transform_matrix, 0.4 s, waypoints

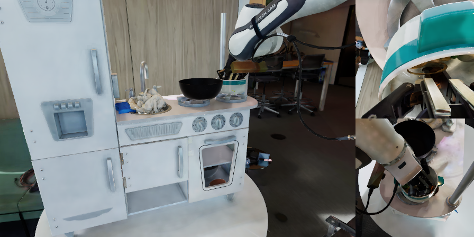R 718 -102 493, 48 -14 -86, 30 96 1, 20. Camera 1 543 669, 83 -45 -32, -48 -87 -3
matrix: -0.824 0.296 0.483 0.718 0.263 0.955 -0.137 -0.102 -0.502 0.014 -0.865 0.493; gripper: 0.020

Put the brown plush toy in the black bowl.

matrix: -0.831 0.287 0.478 0.702 0.250 0.958 -0.141 -0.099 -0.498 0.002 -0.867 0.548; gripper: 0.000
